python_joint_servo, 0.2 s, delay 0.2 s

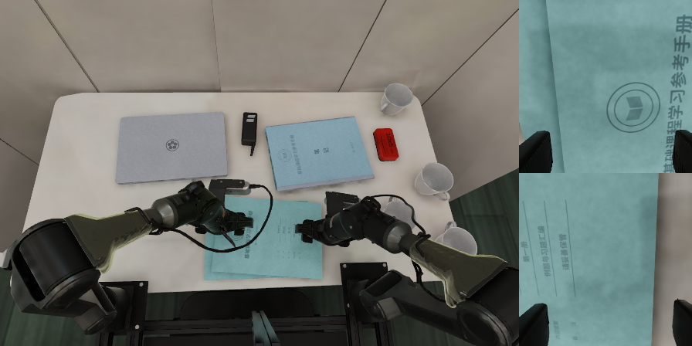R joints 30 75 -23 5 37 32, 144 -198 63, 3 16 -99, -11 -98 -16, 67. L joints -53 101 -52 -11 40 -38, 173 41 66, -1 -16 -99, -10 -98 16, 68. Camera -8 1 864, 38 -6 -92, -4 -100 5
right.servo_j([0.529, 1.314, -0.408, 0.088, 0.646, 0.561])
right.gripper.move(0.067)
left.servo_j([-0.920, 1.756, -0.909, -0.190, 0.690, -0.659])
left.gripper.move(0.068)

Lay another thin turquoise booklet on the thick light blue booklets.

right.servo_j([0.530, 1.369, -0.386, 0.098, 0.568, 0.548])
right.gripper.move(0.066)
left.servo_j([-0.919, 1.781, -0.882, -0.212, 0.637, -0.633])
left.gripper.move(0.067)
